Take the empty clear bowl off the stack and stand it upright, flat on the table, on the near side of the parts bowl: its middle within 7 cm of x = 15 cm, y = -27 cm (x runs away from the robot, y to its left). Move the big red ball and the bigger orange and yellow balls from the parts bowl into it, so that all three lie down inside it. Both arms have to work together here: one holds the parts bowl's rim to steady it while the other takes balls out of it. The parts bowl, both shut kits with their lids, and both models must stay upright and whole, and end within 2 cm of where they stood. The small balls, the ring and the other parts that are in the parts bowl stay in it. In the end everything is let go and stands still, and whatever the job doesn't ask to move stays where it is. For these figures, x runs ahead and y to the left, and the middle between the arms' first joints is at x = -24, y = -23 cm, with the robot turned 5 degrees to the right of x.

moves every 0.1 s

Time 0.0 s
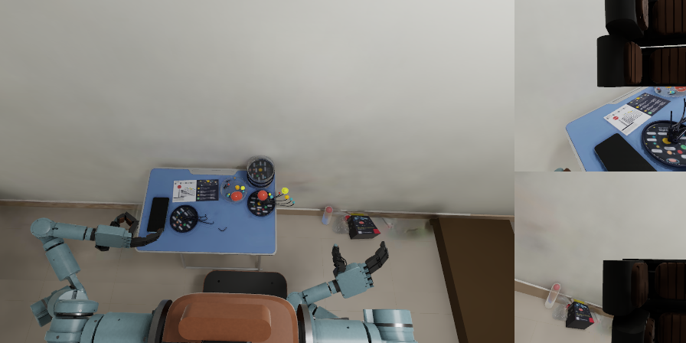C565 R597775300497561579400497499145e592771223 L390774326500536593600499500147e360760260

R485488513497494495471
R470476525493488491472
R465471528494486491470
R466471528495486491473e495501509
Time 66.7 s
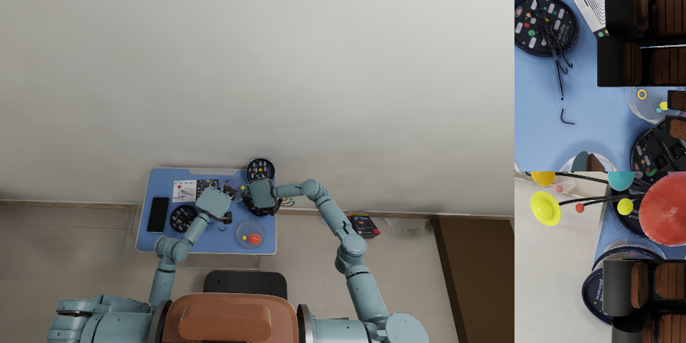C565 R521798362552570549584467458137e584731295 L477781343492599487506513599083e424767243

L497479531497488491540e541481510
L497480529496488490531
L498488517498493495513
L501496504
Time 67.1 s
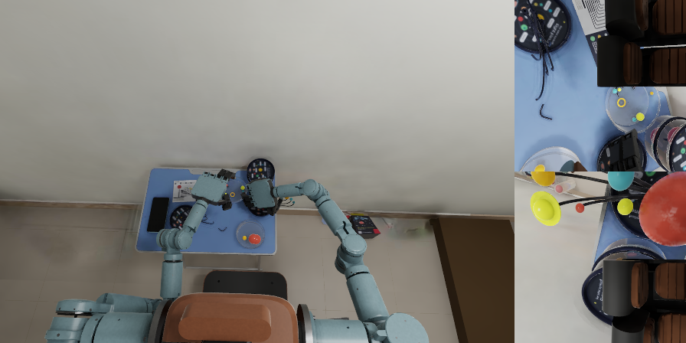C565 R521798362552570549584467458137e584731295 L476775353504598483494517598118e436761246

hold
hold
hold
L502504501500501500500e497501501
L509513504500502499500e494503503
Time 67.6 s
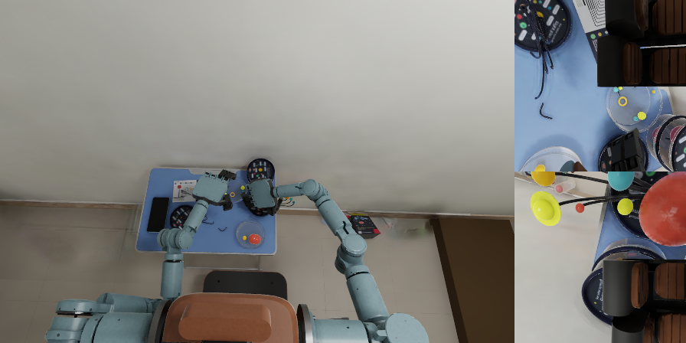C565 R521798362552570549584467458137e584731295 L478777353504598482495518598119e436761246

L515525506501502499500e492504504
L517536506501502500500e489505504
L515545504e487506506
L509548502e487506506
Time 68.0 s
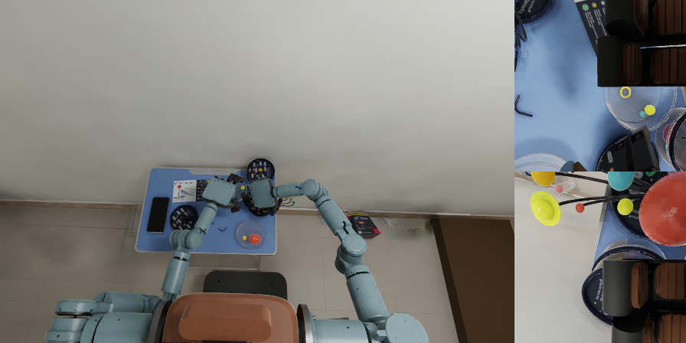C565 R521798362552570549584467458137e584731295 L484793355504599484497516599119e431763249

L502547500498499501500e488505506
L498539499498498501500e491503505
L497524499e495502503
L499509499e499501501
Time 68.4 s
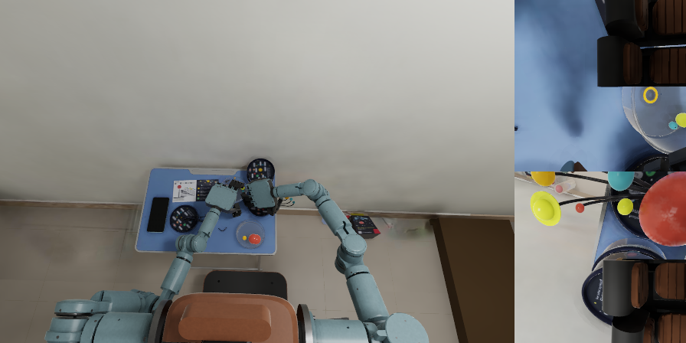C565 R521798362552570549584467458137e584731295 L484806355503598482495518598119e427765250

hold
hold
hold
hold
